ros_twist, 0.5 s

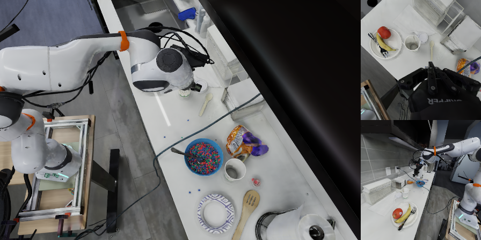R 620 182 267, 20 35 -91, 87 -50 0, 0. Camera 553 -354 1067, 2 44 -90, 100 -7 -1

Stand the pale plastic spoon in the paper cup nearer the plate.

twist: {linear: {x: 0.021, y: 0.007, z: -0.048}, angular: {x: 0.00, y: 0.01, z: 0.00}}
gripper: {position: 0.024}
